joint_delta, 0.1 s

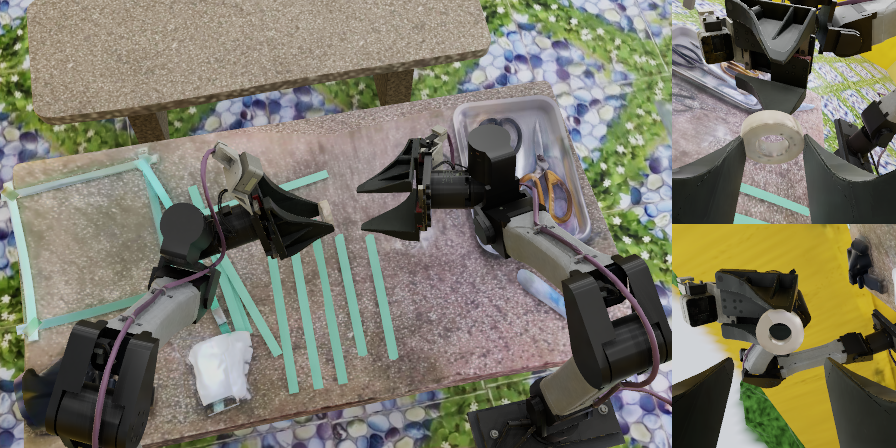R joints 8 92 48 23 -64 95, 330 -94 221, 29 94 -16, -43 -2 -90, 68. L joints -26 105 53 63 57 -36, 325 -23 226, 11 -99 11, -89 -5 45, 41. Camera -106 49 1212, 39 -8 -92, -21 -98 0

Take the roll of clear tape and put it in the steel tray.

R556503498536560540501 L500500500500500500459
